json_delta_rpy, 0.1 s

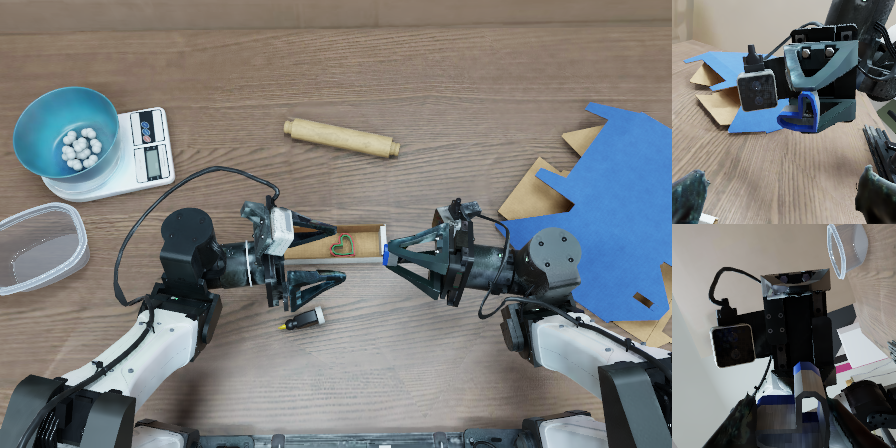R 245 -51 206, 18 98 2, -35 8 -93, 28. L 252 31 199, 12 -99 -8, -96 -14 26, 66. Camera 26 22 900, 36 0 -93, -2 -100 -1

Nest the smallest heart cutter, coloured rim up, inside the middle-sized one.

{"right": {"position": {"x": -1.9, "y": 3.1, "z": -0.1}, "rotation": {"roll": 0.0, "pitch": -0.1, "yaw": 0.7}, "grip": 0.25}, "left": {"position": {"x": -0.6, "y": -0.6, "z": 2.2}, "rotation": {"roll": -0.6, "pitch": -0.7, "yaw": -0.5}, "grip": 0.73}}
